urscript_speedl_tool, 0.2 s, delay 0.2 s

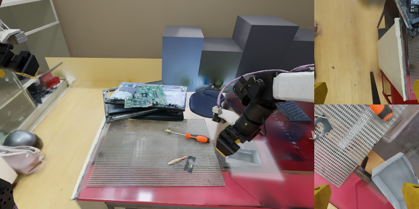R 236 439 354, -20 98 7, 77 11 63, 80. L -396 219 428, 5 90 43, 100 -1 -9, 94. Camera 525, 0 61 79, 100 0 0

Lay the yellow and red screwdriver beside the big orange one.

speedl(in_tool([0.033, -0.090, 0.001, -0.11, -0.17, 0.91]), a=5) # right
rq_move(66) # right
speedl(in_tool([0.000, 0.000, 0.000, 0.00, 0.00, 0.00]), a=5) # left
rq_move(0) # left
